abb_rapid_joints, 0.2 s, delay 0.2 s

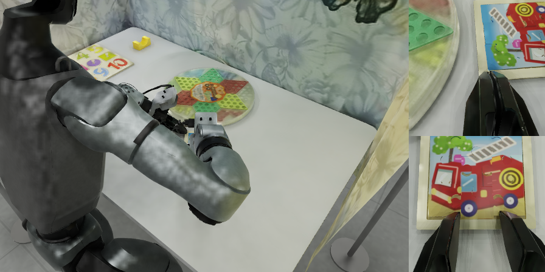R joints -30 -65 42 -26 66 39 -10, 240 -128 15, 46 37 -81, 61 -79 -1, 33. L joints -21 14 -24 -14 5 45 -34, 274 -22 14, 45 -69 -57, -84 -55 -1, 0. Camera -156 -451 579, 55 46 -70, 64 -77 0
T_ROB_R: MoveAbsJ [-30.3,-65.3,41.8,-25.9,65.9,39.0,-9.7], vmax, fine, tool0;
T_ROB_R: g_MoveTo 33.5;
T_ROB_L: MoveAbsJ [-21.3,14.2,-24.1,-14.5,5.4,45.2,-33.6], vmax, fine, tool0;
T_ROB_L: g_MoveTo 0.0;

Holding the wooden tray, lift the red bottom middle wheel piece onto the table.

T_ROB_R: MoveAbsJ [-29.3,-65.4,42.4,-25.6,65.8,38.8,-9.7], vmax, fine, tool0;
T_ROB_R: g_MoveTo 23.1;
T_ROB_L: MoveAbsJ [-21.3,14.4,-24.0,-14.0,5.2,46.5,-34.0], vmax, fine, tool0;
